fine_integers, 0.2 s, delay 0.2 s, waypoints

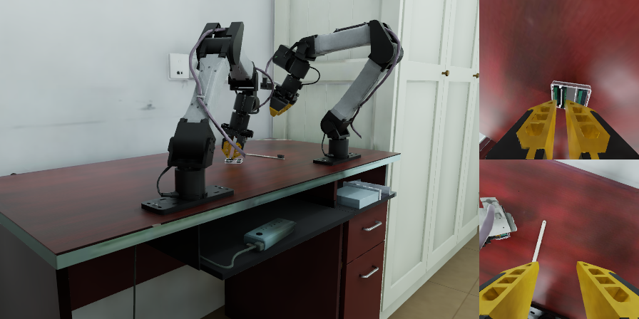R 223 -270 148, 44 17 -88, 35 -94 -1, 52. L 229 -51 25, 19 15 -97, -80 -55 -24, 11. Camera -597 810 232, 66 -72 -18, -74 -68 0
22281,-27030,14785,-29085,-5246,-7371,5179,22914,-5097,2547,-25851,13519,-1444,1097

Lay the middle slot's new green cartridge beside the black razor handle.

22301,-27025,14769,-29162,-5260,-7384,5202,22890,-5266,2190,-25751,13456,-1418,1400
